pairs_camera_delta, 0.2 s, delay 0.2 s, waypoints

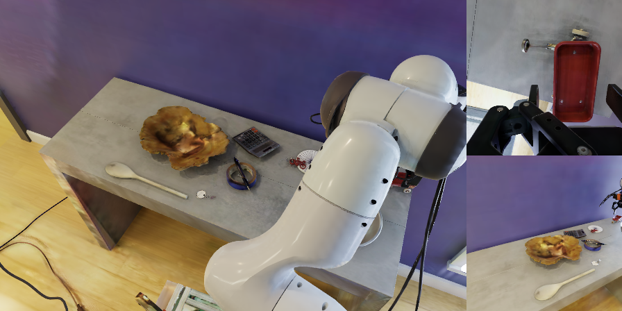R 517 61 1134, 0 65 76, 13 -76 64, 74. Camera 988, -1 -63 -78

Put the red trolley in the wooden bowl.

position x=+1 y=+12 z=+24 rotation rx=+0.8 ry=+0.7 rz=+0.4 grip=-1
